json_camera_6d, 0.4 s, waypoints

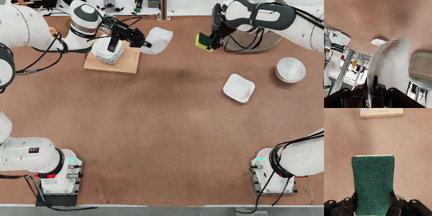R 239 -328 980, -41 28 87, 15 -92 37, 54. L -62 -301 912, 89 34 29, 9 -77 64, 10. Camera 1032, -1 -36 -93
{"right": {"position": [0.239, -0.328, 0.980], "rotation": [-0.899, -0.281, -0.337, 0.149, -0.918, 0.367], "gripper": 0.054}, "left": {"position": [-0.062, -0.301, 0.912], "rotation": [-0.442, 0.541, 0.715, 0.087, -0.768, 0.635], "gripper": 0.010}}

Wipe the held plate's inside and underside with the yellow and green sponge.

{"right": {"position": [0.277, -0.236, 1.107], "rotation": [-0.987, -0.152, 0.055, 0.161, -0.922, 0.353], "gripper": 0.013}, "left": {"position": [-0.178, -0.331, 0.952], "rotation": [-0.618, -0.283, 0.733, 0.322, -0.942, -0.092], "gripper": 0.000}}
